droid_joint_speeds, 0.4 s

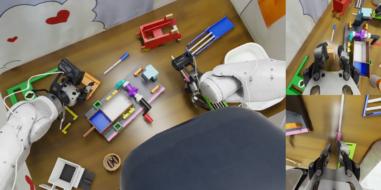R joints -6 -24 -26 -119 7 43 27, 337 -242 52, 32 9 -94, 17 -99 -4, 17. L joints 24 -40 -4 -90 29 -19 -13, 480 98 145, 37 -72 -59, -89 -45 0, 30. Camera 179 25 1030, 20 -9 -98, -42 -91 0

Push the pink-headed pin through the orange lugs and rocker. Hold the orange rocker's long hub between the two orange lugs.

[-0.13, -0.03, -0.03, -0.14, -0.08, 0.43, -0.26, 0.84, 0.12, -0.06, -0.03, 0.38, 0.14, -0.19, 0.14, 0.75]
